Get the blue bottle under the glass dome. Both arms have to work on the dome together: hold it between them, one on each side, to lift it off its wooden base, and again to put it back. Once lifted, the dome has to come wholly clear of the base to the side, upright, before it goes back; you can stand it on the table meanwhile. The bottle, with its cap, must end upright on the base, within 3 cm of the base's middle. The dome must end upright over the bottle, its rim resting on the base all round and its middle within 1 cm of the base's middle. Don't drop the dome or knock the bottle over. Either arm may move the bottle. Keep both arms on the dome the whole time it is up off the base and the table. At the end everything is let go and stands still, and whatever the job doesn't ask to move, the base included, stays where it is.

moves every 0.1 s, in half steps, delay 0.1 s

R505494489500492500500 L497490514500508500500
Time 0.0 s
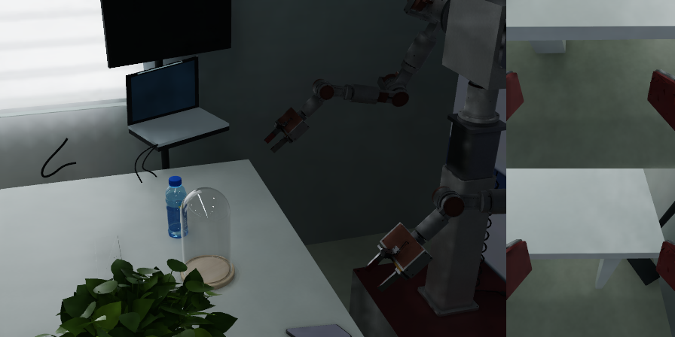C526 R516756819428567481475500597084e648717858 L586772620430569483475498597084e720719645 E500543

R515488473500484500500 L500492525500516498500
R529476451498468500500 L495474546500532500500
R539466433498456500500 L489458567498544500500
R543462428498452500500 L488452575498550500500
R543460426498450500500 L486450575500552500500
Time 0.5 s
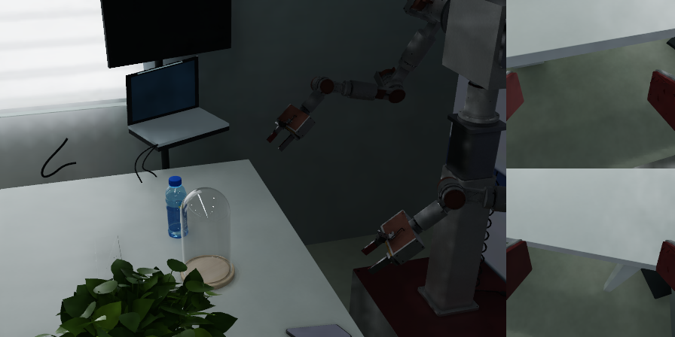C526 R521750808435567463451500587084e645715865 L582763633427568503501497600084e719716631 E500543

R543460426498448500500 L486448575500550500500
R543460426498448501500 L484448574500550500500
R543458426498450500500 L484448574500552500500
R544458424496450499500 L484448572500550502500
R544458424496450499500 L483446570500550502500
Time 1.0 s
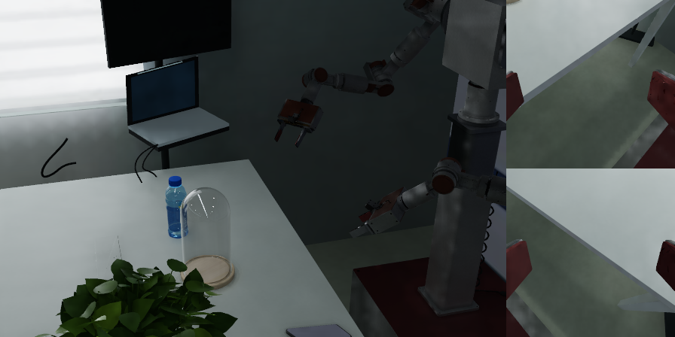C526 R532739789459566437416500554084e634710871 L576747656435566538548497588084e704703604 E500543

R545458425498450500500 L482446572500550500500
R545458425498448500500 L480444571498550501500
R545458425498448500500 L480446571500550502500
R544456424498450500500 L480444571500548500500
R544456424498450501500 L480442573500548500500
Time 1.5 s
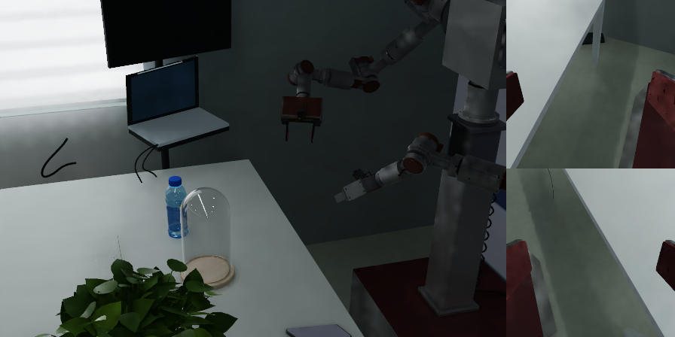C526 R543728770492565425401500511084e618704864 L571731677457564564583500556084e678687594 E500543

R539462433498456501500 L482450566500542500500
R534468445498462500500 L484458556502536500500
R526478461499474498500 L491476535500524500500
R516486475498484500500 L495486519500514500500
R509496488500492500500 L499500504498508500500
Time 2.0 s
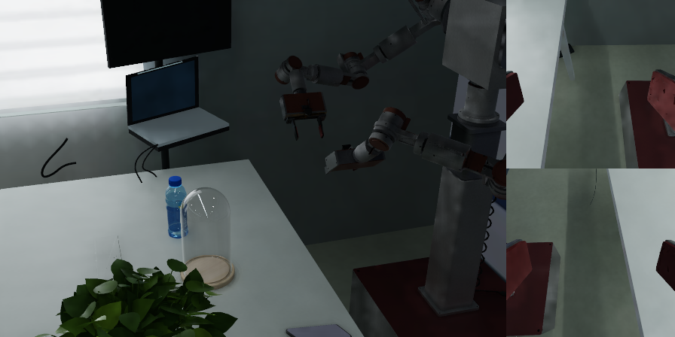C526 R550720757517564425402500478084e605696852 L567719692478563575596502527084e658679602 E500543

R508502494 L500506498
R507502498 L501508494
R507502498 L504510493
R507502498 L504510493
R504500499 L503510495
L501506496
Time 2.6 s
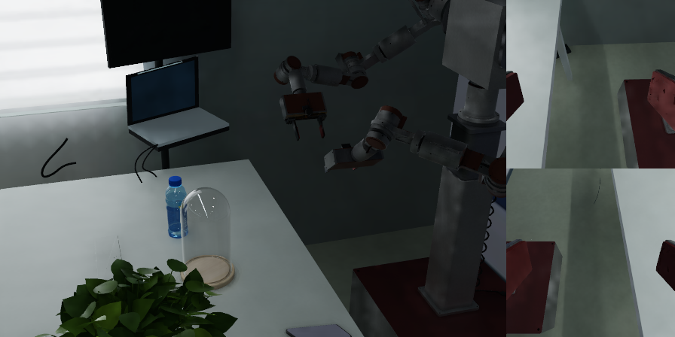C526 R551720756518564426403500476084e604695851 L567719693480563575597501524084e656678603 E500543

hold
hold
B504502500
B509505500
B513507500
B516509500
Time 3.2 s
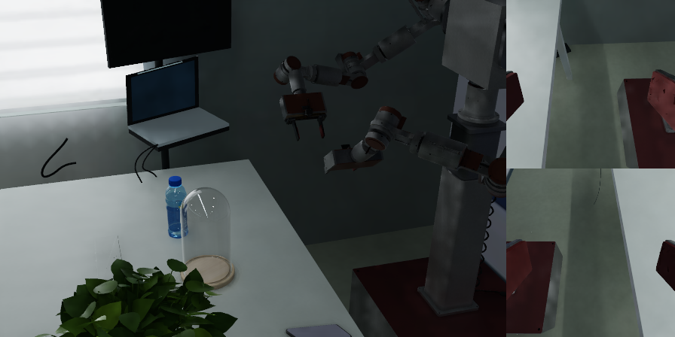C526 R550720755518564426403500476084e604696851 L567719692480563575597501524084e655678602 E500543

B518510500
B518510500
B518510500
B518510500
B518510500
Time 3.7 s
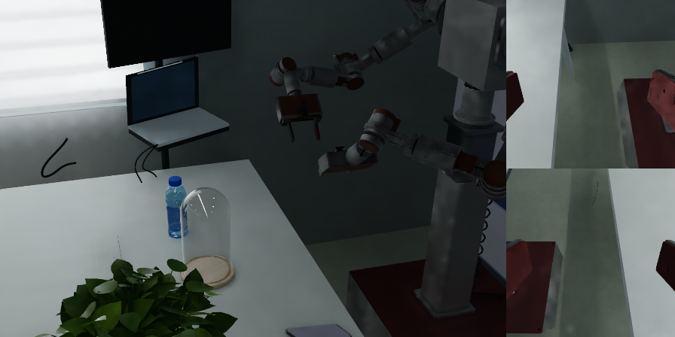C526 R546720752518564426403500476084e600696847 L563719688480563575597501524084e651678599 E500543

B518510500
B518510500
B518510500
B518510500
B518510500
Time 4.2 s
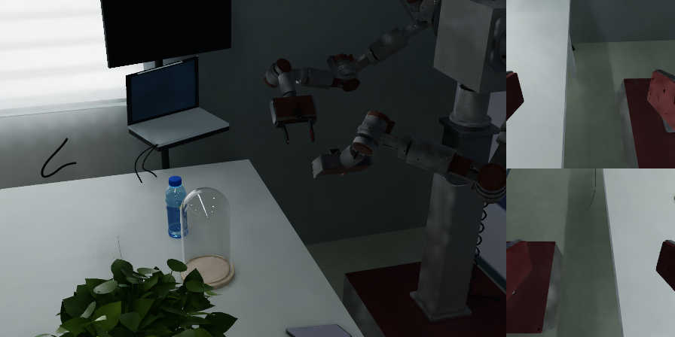C526 R541720748518564426403500476084e595696843 L558719684480563575597501524084e647678595 E500543

B518510500
B518510500
B518510500
B518510500
B518510500
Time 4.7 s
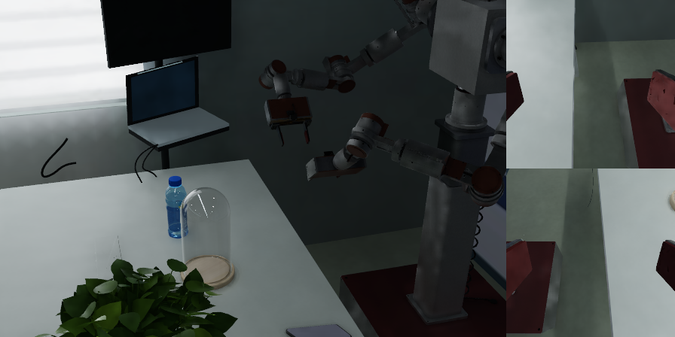C526 R536720743518564426403500476084e589696839 L552719680480563575597501524084e641678590 E500543

B518510500
B518510500
B518510500
B518510500
B518510500
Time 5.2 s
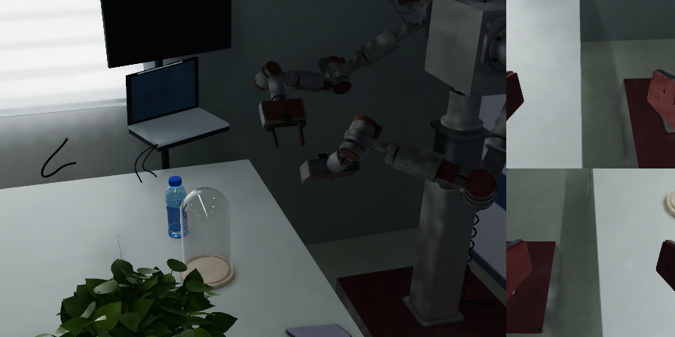C526 R531720739518564426403500476084e584696835 L547719676480563575597501524084e636678586 E500543

B518510500
B518510500
B518510500
B518510500
B518510500
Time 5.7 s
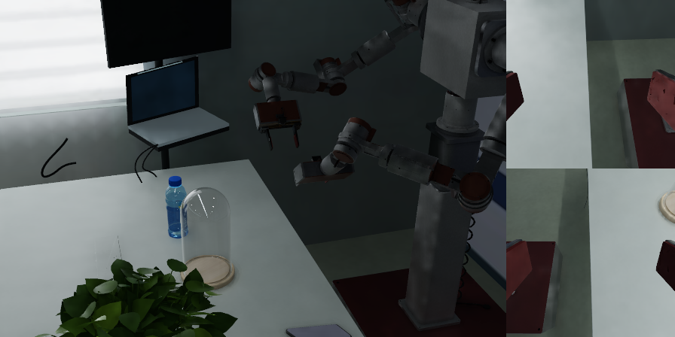C526 R526720735518564426403500476084e580696830 L543719671480563575597501524084e632678582 E500543

B518510500
B518510500
B518510500
B518510500
B518510500
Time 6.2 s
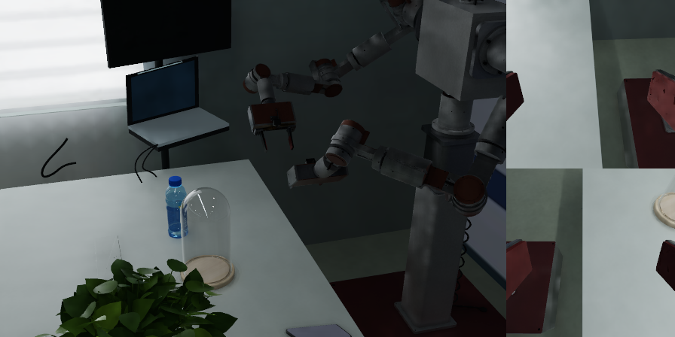C526 R521720731518564426403500476084e575696826 L538719667480563575597501524084e627678578 E500543

B518510500
B518510500
B518510500
B517510500
B517510500
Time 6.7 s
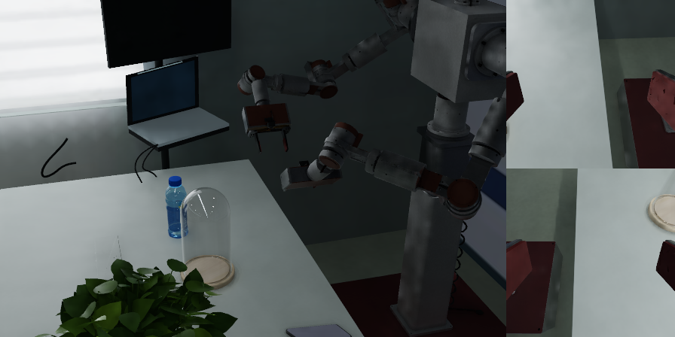C526 R517720727518564426403500476084e570696823 L533719664480563575597501524084e622678574 E500543

B518510500
B518510500
B518510500
B518510500
B518510500
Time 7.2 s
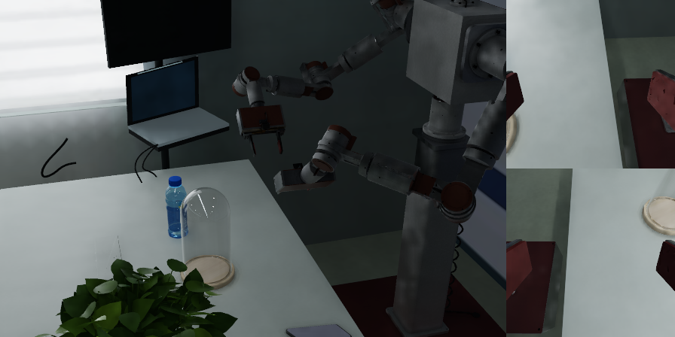C526 R512720723518564426403500476084e565696818 L528719659480563575597501524084e617678569 E500543

B518510500
B518510500
B518510500
B518510500
B518510500
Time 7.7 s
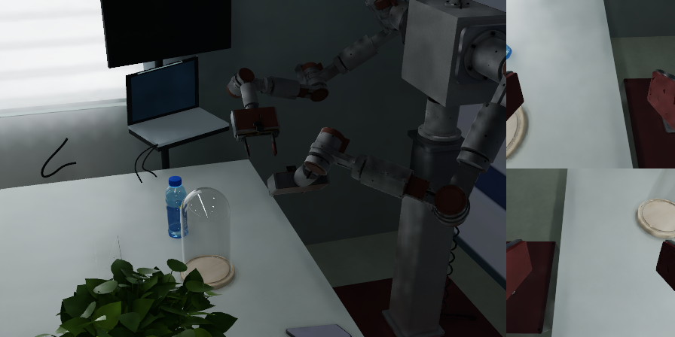C526 R507720718518564426403500476084e560696814 L523719655480563575597501524084e612678565 E500543

B518510500
B518510500
B518510500
B518510500
B518510500
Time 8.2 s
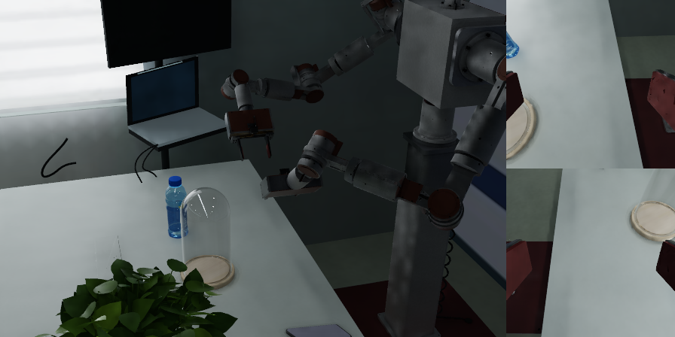C526 R502720714518564426403500476084e555696810 L518719651480563575597501524084e607678561 E500543

B518510500
B518510500
B518510500
B518510500
B518510500
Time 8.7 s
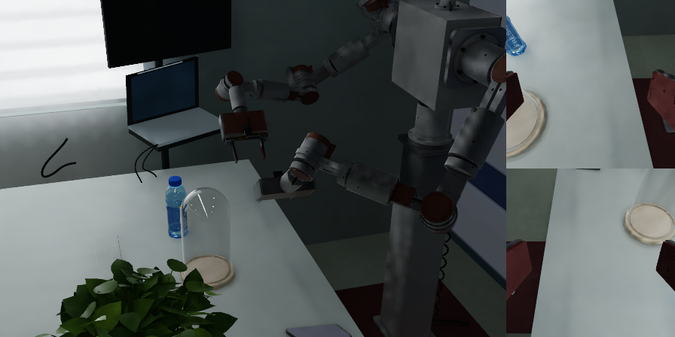C526 R497720710518564426403500476084e551696806 L514719647480563575597501524084e603678557 E500543

B518510500
B518510500
B518510500
B518510500
B518510500
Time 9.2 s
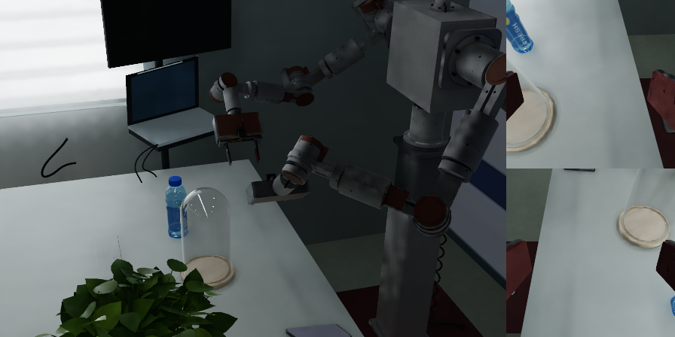C526 R493720706518564426403500476084e546696802 L509719643480563575597501524084e598678553 E500543

B518510500
B518510500
B518510500
B518510500
B518510500
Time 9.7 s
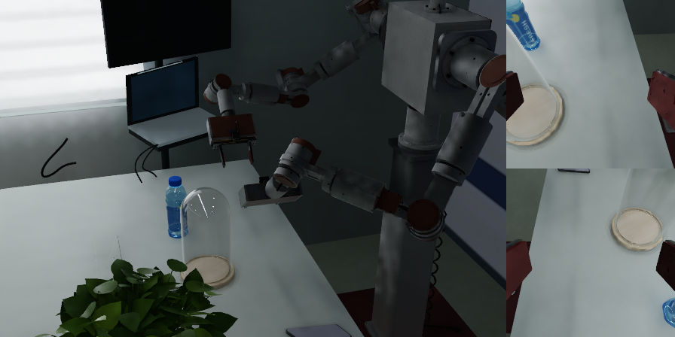C526 R487720702518564426403500476084e541696797 L504719638480563575597501524084e593678549 E500543

B518510500
B518510500
B518510500
B518510500
B518510500
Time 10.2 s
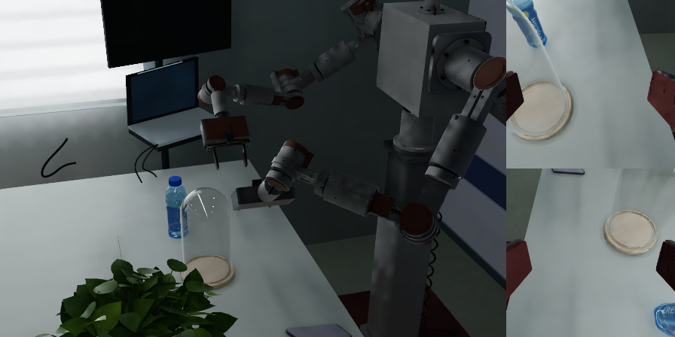C526 R483720698518564426403500476084e536696793 L499719634480563575597501524084e588678545 E500543

B518510500
B518510500
B518510500
B518510500
B518510500
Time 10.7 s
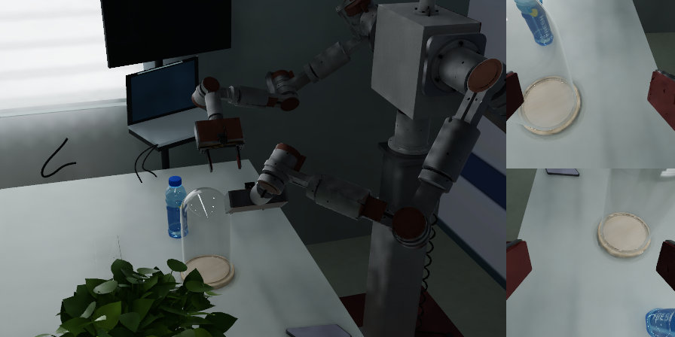C526 R478720694518564426403500476084e532696790 L495719631480563575597501524084e584678541 E500543

B518510500
B518510500
B518510500
B517510500
B517510500
